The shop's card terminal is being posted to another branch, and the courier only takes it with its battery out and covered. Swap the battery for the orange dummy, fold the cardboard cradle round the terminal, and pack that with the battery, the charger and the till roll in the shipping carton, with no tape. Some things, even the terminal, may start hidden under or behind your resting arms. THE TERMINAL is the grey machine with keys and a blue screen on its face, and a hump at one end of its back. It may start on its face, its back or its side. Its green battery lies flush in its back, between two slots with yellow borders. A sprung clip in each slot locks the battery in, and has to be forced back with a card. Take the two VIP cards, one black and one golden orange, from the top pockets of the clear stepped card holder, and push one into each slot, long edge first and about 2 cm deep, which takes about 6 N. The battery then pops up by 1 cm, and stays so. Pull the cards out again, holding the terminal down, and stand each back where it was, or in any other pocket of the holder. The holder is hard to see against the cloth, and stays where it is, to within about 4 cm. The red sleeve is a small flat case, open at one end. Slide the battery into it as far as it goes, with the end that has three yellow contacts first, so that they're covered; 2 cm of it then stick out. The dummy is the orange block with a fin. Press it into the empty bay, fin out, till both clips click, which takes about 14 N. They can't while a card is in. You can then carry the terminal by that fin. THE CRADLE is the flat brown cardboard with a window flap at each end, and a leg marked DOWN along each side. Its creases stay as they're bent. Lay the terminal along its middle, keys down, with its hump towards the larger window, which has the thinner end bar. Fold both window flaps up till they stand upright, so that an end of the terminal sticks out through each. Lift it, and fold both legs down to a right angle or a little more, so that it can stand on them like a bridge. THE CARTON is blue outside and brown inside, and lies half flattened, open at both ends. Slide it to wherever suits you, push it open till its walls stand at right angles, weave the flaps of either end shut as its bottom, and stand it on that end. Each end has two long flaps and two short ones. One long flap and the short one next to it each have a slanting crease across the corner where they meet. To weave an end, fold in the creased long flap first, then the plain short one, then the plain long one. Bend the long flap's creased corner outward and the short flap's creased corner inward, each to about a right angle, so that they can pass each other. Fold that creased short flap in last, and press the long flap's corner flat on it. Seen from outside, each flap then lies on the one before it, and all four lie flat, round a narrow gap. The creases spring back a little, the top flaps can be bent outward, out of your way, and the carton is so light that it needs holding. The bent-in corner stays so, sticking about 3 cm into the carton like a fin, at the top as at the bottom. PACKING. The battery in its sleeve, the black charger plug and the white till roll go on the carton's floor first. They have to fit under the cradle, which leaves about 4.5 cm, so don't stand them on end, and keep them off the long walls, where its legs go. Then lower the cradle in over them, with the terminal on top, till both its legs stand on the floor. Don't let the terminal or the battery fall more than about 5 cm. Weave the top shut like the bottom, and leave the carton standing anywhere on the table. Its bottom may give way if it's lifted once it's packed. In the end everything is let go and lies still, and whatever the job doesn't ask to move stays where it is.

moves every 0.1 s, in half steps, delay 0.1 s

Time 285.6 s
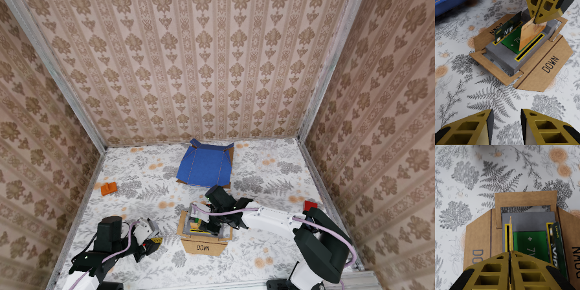C547 R480697326436576506513503599001 L444694315565561545558499419026

R496498499507498498500
R496498499507498498500
R498498499507498498500
R497498501504498499500
hold
R499496502
hold
R499496502
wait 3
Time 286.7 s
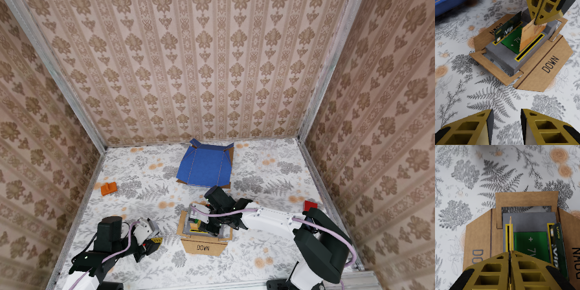C547 R479698326436577507512501599001 L444694315565561545558499419026

R499502502
R497508501
R497514501
R497522501
R500522500
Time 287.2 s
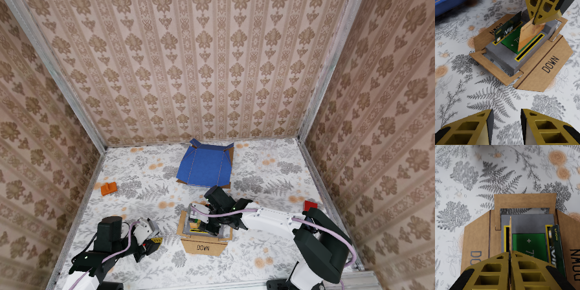C547 R479697326436576507512500599001 L444694315565561545558499419026

R501520498
R498518499
R498516499
R501514498
R501510498
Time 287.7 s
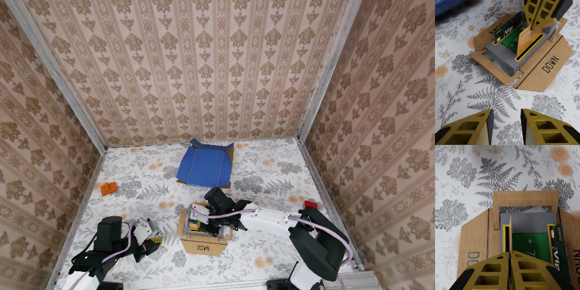C547 R479700326436576507512500599001 L444694315565561545558499419026

R501508498
R501506498
R501508498
R501508498
R501508496
R501508496
R501508496
R501508496
R501508496
R501506498
R501506498
hold
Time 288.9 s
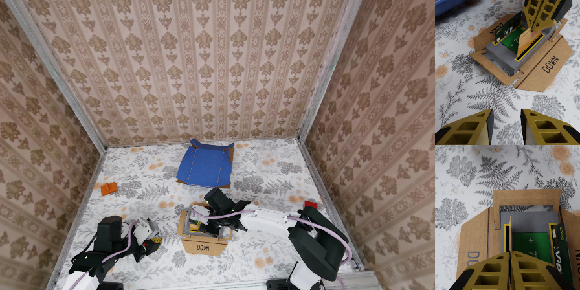C547 R479701326436576507512500599001 L444694315565561545558499419026

hold
R501506498
R501508498
R500514500
R498516499
R498518499
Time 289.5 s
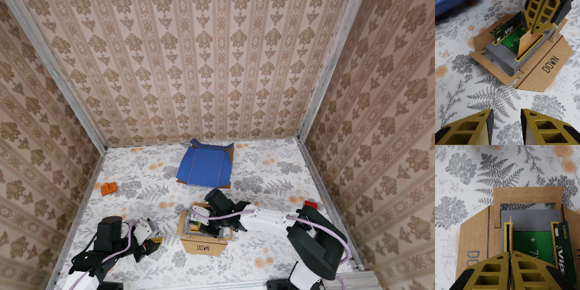C547 R479702326436576507511500599001 L444694315565561545558499419026

R499520502
R499514502
R499512502
R499516502
R500516500
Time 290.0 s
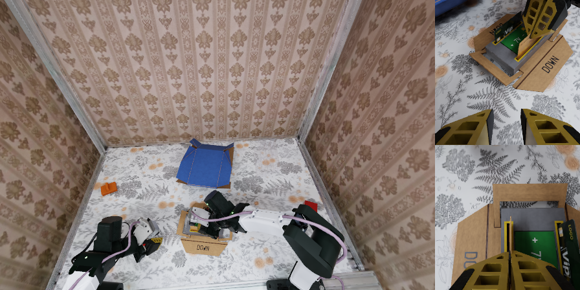C547 R479705326436576507511500599001 L444694315565561545558499419026

R502520501
R502524501
R503522499
R503520499
R503514499
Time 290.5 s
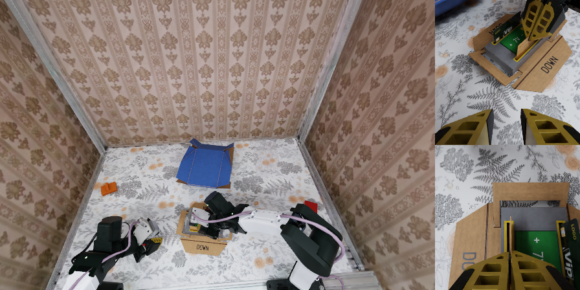C547 R478706326435576508511499599001 L444694315565561545558499419026

R503514499
R504514499
R503514499
R503514499
R504514499
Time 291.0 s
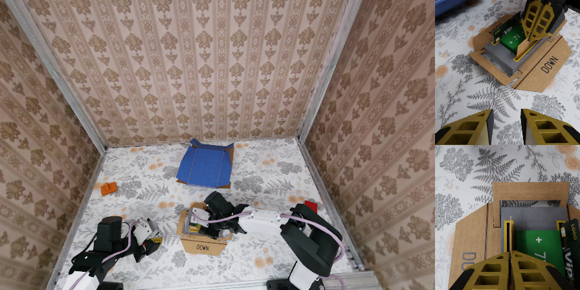C547 R478706326435576508511499599001 L444694315565561545558499419026

R504514499
R503514499
R503514499
R503514499
R503514499
R504514499
R504512499
R505506498
R505502498
R505502498
R505502498
R505502498
R505502498
R505502498
R505502498
R505502498
R505502498
R505502498
R505500498 L506502506490496499474
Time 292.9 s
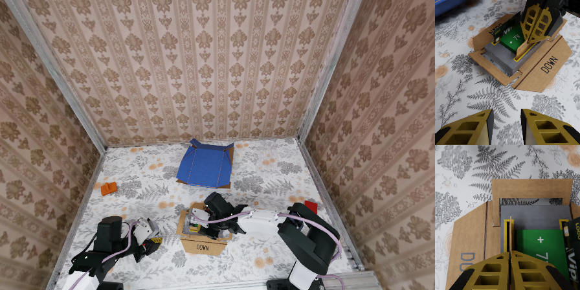C547 R478708326435576508511499599001 L444694315565561545558499419026

R505500498 L515504512482492498474
R505500498 L524504523469486497492
R503500497 L529500538461480497500
R503500497 L527494548461474497500
R505500498 L526494552462472495500
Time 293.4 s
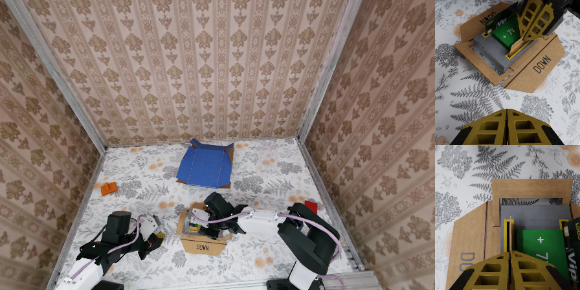C547 R478708326435576508511499599001 L448696316564569534561482422000

R505502498 L527496548460472494500
R505502498 L532496547460472494500
R503500497 L534498546457472495500
R503500497 L534502542455472497500
R503502497 L531504539453472496500
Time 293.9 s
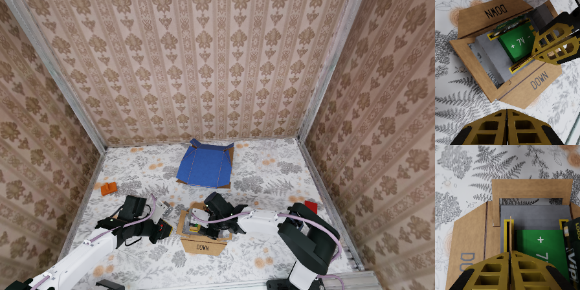C547 R478708326435576508511499599001 L454697324562575522569460440000

R505502498 L532508530448474496500
R505500498 L531512521444476497500
R505500498 L533512514442478496500
R503500497 L537512509441478494500
R503502497 L538512507439478493500
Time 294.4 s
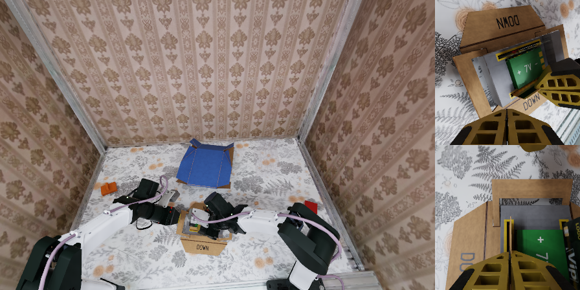C547 R478708326435576508511499599001 L460698333561578511576446464000

R503502497 L538518501441480494500
R505500498 L535522498445482493500
R505502498 L530526487459488496500
R505502498 L524528481469494497500
R503502497 L520528480479498499500
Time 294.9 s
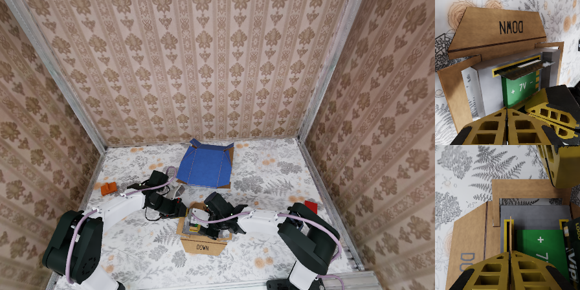C547 R478708326435576508511499599001 L466702338564577499576437487000

R503500497 L517528483485500499500
R503500497 L514528484487500500500
R505500498 L513528488490500499500
R505502498 L513532488490500499500
R505502498 L512534485490500499500
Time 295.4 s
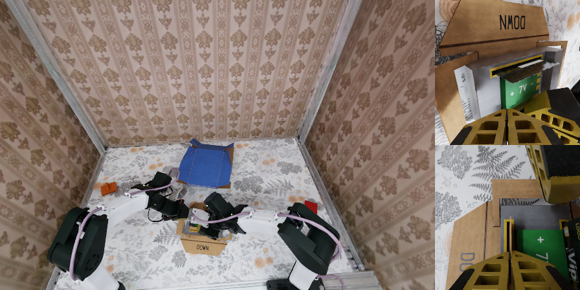C547 R478708326435576508511499599001 L467704337564577497576436491000

R503502497 L512538483489500500500
R503500497 L510532482489502500500
R505500498 L508526484490502499500
R505502498 L505522485492502499500
R505502498 L505520485492502499500
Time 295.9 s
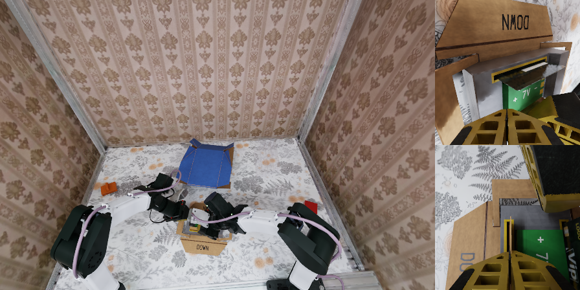C547 R478708326435576508511499599001 L468706337564577496576436491000

R503500497 L504520482489500500500
R503500497 L504520482489500500500
R503500497 L504520482489502500500
R505502498 L504520482489502500500
R505500498 L504520482489502500500
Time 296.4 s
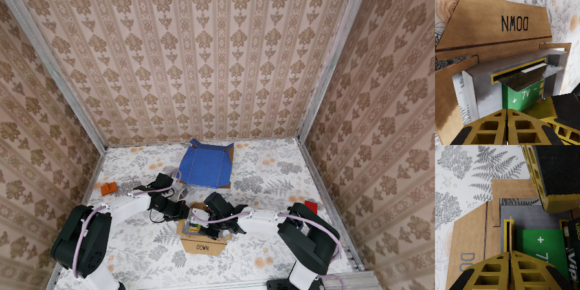C547 R478708326435576508511499599001 L469706337564577497576436491000

R505502498 L504520482489502500500
R503502497 L504520482489502500500
R503500497 L504522482489502500500
R505502498 L503518484491502501500
R505502498 L503510486
R505500498 L501506490
R503500497 L501506490
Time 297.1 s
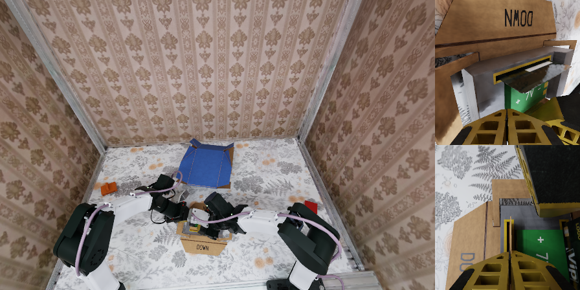C547 R478708326435576508511499599001 L469708336564577494576436492000

R503500497 L501506490
R505500498 L501506492
R505502498 L499506491
R505502498 L499506491
R503502497 L499506491
R503502497 L499506491
R505500498 L501506492
R505500498 L501504492
R505500498 L500504494
R505502498 L500504494
R503502497 L500504494
R503502497 L501502496
R503502497 L501502496
R505500498
R505502498
R505500498
R503500497
R503500497
R503502497 L501506498
R505502498 L501510498
R503500497 L503514499
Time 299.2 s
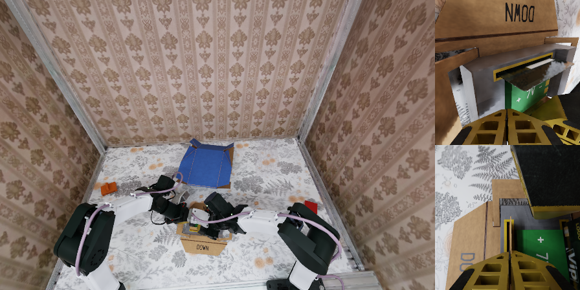C547 R478708326435576508511499599001 L469709335564577493576436493000

R503500497 L504514501
R503500497 L505512504
R505500498 L504510508
R505502498 L502510507
R503502497 L502512505
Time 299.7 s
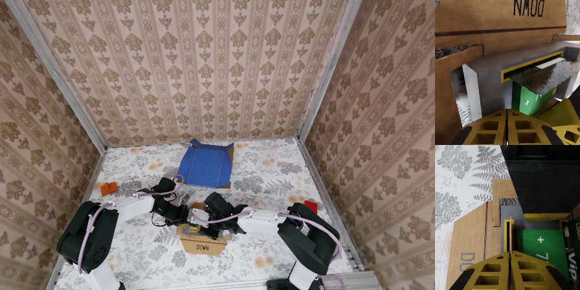C547 R478708326435576508511499599001 L469712334563577491577436494000

R503502497 L499512504
R503500497 L499512504
R505500498 L497512503
R505500498 L495512502
R503502497 L493512502
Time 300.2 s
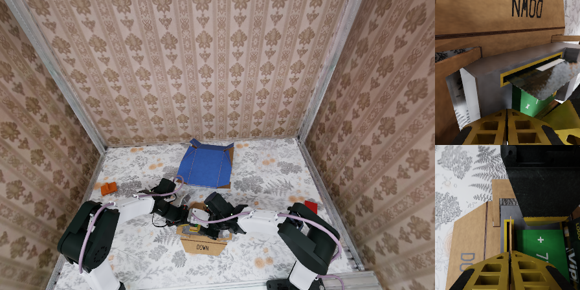C547 R478708326435576508511500599001 L470713334565576492575435493000

R503500497 L493512502
R503500497 L493512502
R505502498 L493512502
R505500498 L493510502
R505502498 L493510502
R503502497 L493510502
R503500497 L493510502
R503500497 L493510502
R503500497 L493510502
R503500497 L493510502
R503500497 L493510502
R503500497 L493510502
R503500497 L493510502
R503500499 L493510502
L493510502
L493510502
R502496501 L493510502
R502492501 L493510502
R501490498 L493510502
R501486498 L493510502
R501484498 L493510502
R500480500 L493510502
R498476499 L493510502
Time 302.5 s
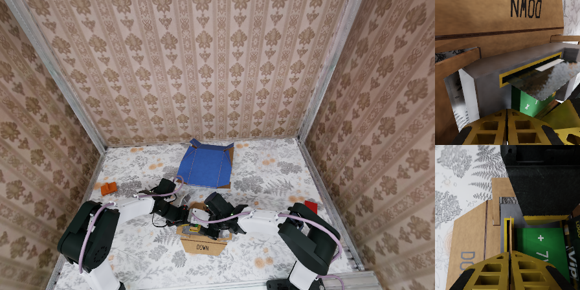C547 R479708326436576508512500599000 L470713334565575492575434493000

R497472501 L493510502
R497470501 L493510502
R496466501 L493510502
R496464501 L493508502
R494460500 L491508501501498504500
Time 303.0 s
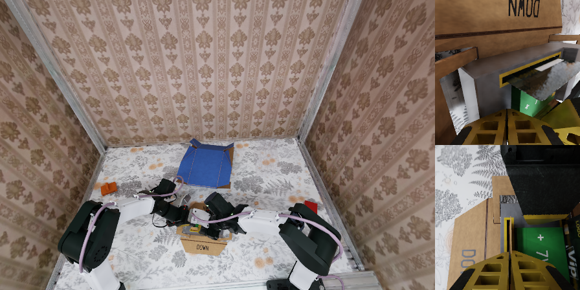C547 R479708326437577508512500599000 L471713334566574492574433493000

R493458502 L491508501502498507500
R492456504 L491508501500498506500
R490456503 L491508501500498506500
R490454503502498505500 L491508501502498507500
R490454503502498505500 L491510501502498507500
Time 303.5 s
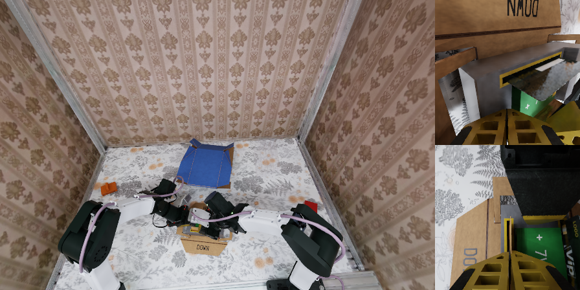C547 R480707326438578507512500599000 L471713333567574492573433492000

R490452503504498506500 L491508501502498507500
R490454503504498506500 L489508500500498506500
R490458505502498505500 L489508500500498506500
R490462505502498505500 L489508500499498508500
R490464505502498505500 L489508500499498508500
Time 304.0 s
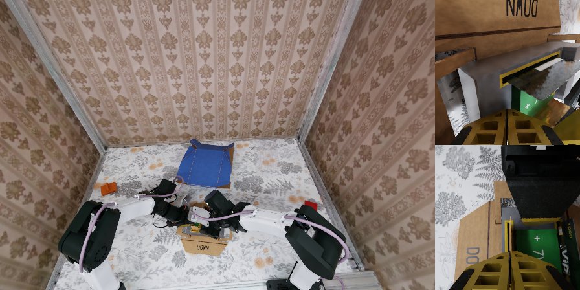C547 R480704326438578507512500599001 L471713333567574492573432492000

R490464505504498506500 L489508500499498508500
R490464505504498506500 L489508500499498508500
R490466505504498506500 L489508500499498508500
R490466505504498506500 L489508500499498508500
R490466505504498506500 L491508501500498506500
R490466505504498506500 L490508503502498507500
R490466505504498506500 L490508503502498507500
R490468505504498506500 L490508503502498507500
R490476505504498506500 L490508503502498507500
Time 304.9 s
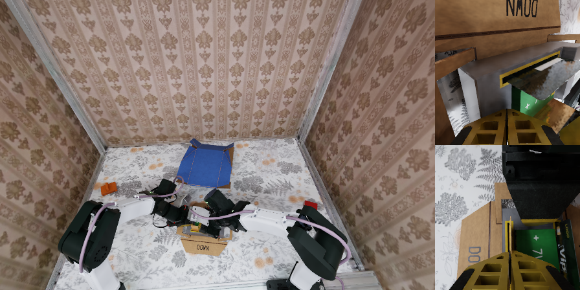C547 R480702325438578507512501599001 L471713333567574492573432492000

R487484508504498508500 L490508503502498507500
R481484510506498508500 L490508503502498507500
R481484510505498510500 L490508503502498507500
R481484510505500510500 L490508503502498507500
R481484512505500510500 L490508503502498507500
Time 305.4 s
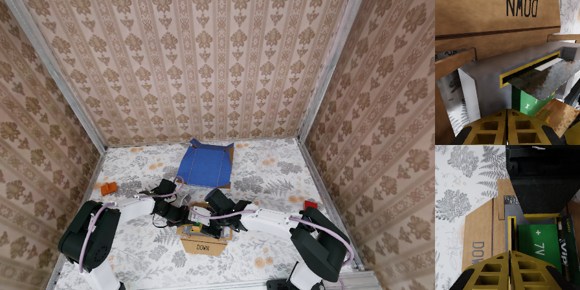C547 R481702325440579506512502599001 L471713333567574492573432492000

R481484512505498510500 L490506503502498507500
R481484512505498510500 L490508503502498507500
R480484510505498510500 L490508503502498507500
R480484510505498510500 L492508504502498507500
R480482510505498510500 L490508503502498507500
R481478512505498510500 L490506503502498507500
R481476512505498510500 L490508503502498507500
R479474512507498511500 L490508503502498507500
R479470512507498511500 L490508503502498507500
R478466513507498511500 L490508503502498507500
R480458514509498512500 L492508504502498507500
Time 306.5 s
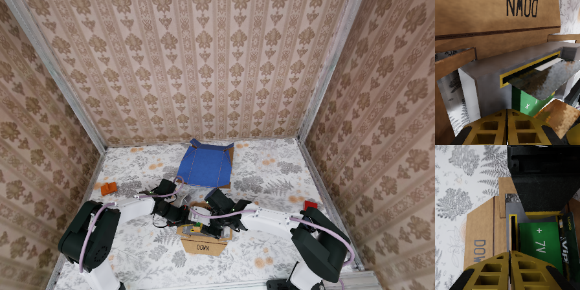C547 R482701324441580505512503599001 L471713333567574492573432492000

R483454513508498513500 L492508504502498507500
R500444517508504513500 L490508503502498507500
R515436522506510513500 L490508503502498507500
R533434537505518515500 L490508503502498507500
R547440553503526516500 L492508504502498507500
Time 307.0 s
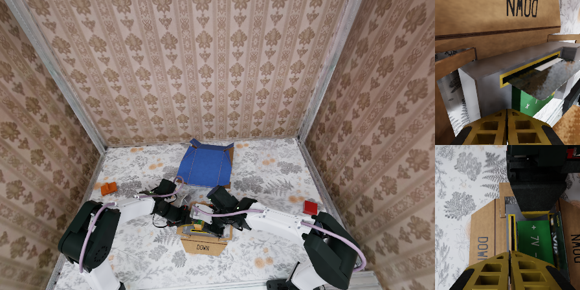C547 R484694325439579508514501599001 L471713333567574492573432492000

R554450557501528515500 L490508503502498507500
R535470540500520513500 L490508503502498507500
R534476535498518512500 L492508504502498507500
R538480541498520512500 L492508504502498507500
R551476552497526514500 L490508503502498507500
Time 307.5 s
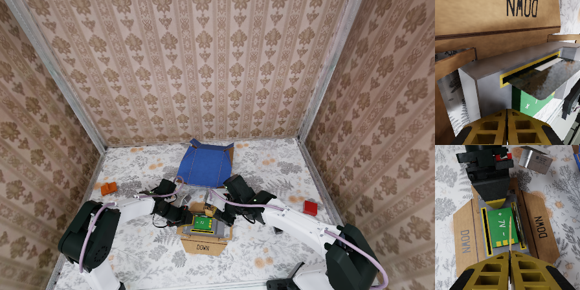C547 R495686334438576519531501595001 L471713333567574492573432492000

R536478542500520513500 L490508503502498507500
R534480542500518513500 L490508503502498507500
R536480547499520515500 L492506504502498507500
R550474562499526515500 L490508503502498507500
R533474550502518513500 L490508503502498507500
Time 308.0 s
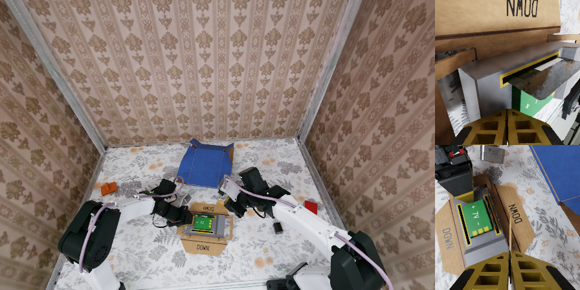C547 R506683341440575527545503589001 L471713333567574492573432492000

R528468552504518514500 L492508504502498507500
R529460561507518517500 L492508504502498507500
R543456577507524517500 L490508503502498507500
R528464563507518515500 L490508503502498507500
R527470563505518515500 L490508503502498507500
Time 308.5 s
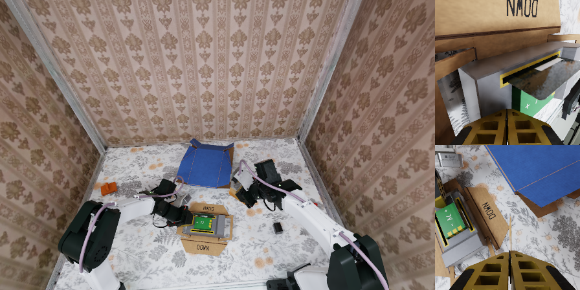C547 R518679352444574537561506579001 L471713333567574492573432492000

R531478568504518514500 L492508504502498507500
R545476582503524516500 L492506504502498507500
R530482570504518514500 L492508504502498507500
R526484569504518514500 L490508503502498507500
R531484575504520514500 L490506503502498507500
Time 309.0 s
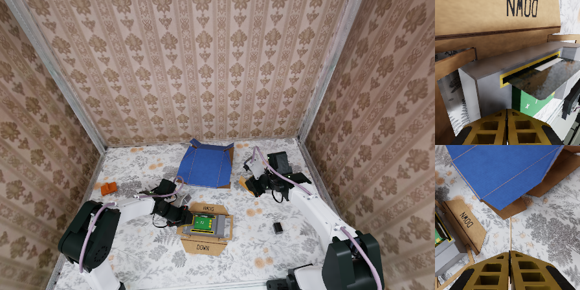C547 R527676360447572545571509570001 L471713333567574492573432492000

R544480590505526515500 L492506504502498507500
R535484576506520513500 L492508504502498507500
R532484577507518511500 L492508504502498507500
R536482585509520512500 L490508503502498507500
R548480598509524512500 L490508503502498507500
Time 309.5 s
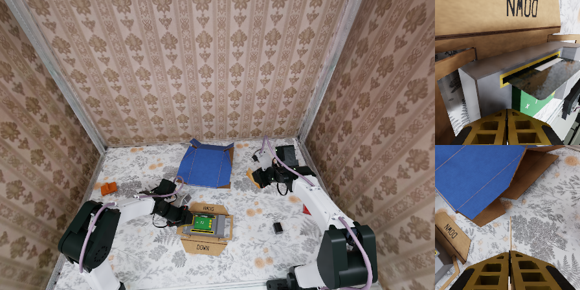C547 R536674370452571551581513558001 L471713333567574492573432492000

R537486581509520512500 L492508504502498507500
R536486583509520512500 L492508504502498507500
R540486591511522510500 L490508503502498507500
R552484605511528510500 L492508504502498507500
R542488589512522508500 L492508504502498507500
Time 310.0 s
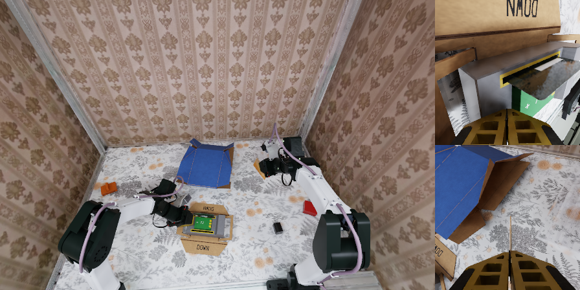C547 R545673381457571556587518545001 L471713333567574492573432492000

R544488592513522507500 L492508504502498507500
R550488598513526507500 L492508504502498507500
R560488613513530507500 L492508504502498507500
R551496595513526505500 L490508503502498507500
R553498595512526502500 L492508504502498507500
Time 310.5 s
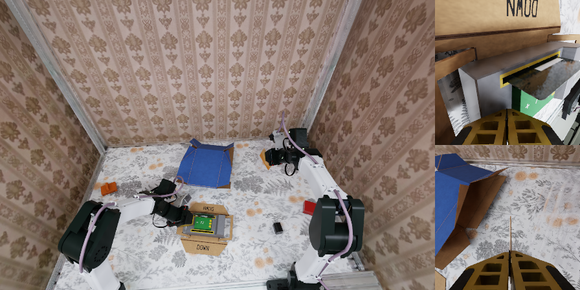C547 R553671393462569561592523532001 L471713333567574492573432492000

R556498600512528502500 L492508504502498507500
R565494615513532505500 L492508504502498507500
R556502592511526504500 L490508503502498507500
R557508590509528503500 L490508503502498507500
R556506599510528501500 L492508504502498507500
